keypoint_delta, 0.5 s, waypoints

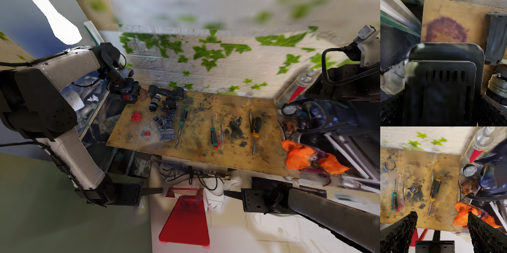R 351 265 227, 2 90 44, 100 1 -7, 71. L -329 481 443, -1 97 23, 100 2 -4, 80. Camera 561, -3 89 45, 100 3 0

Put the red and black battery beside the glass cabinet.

R500500500504500500495500500 L494535514467492524549496523
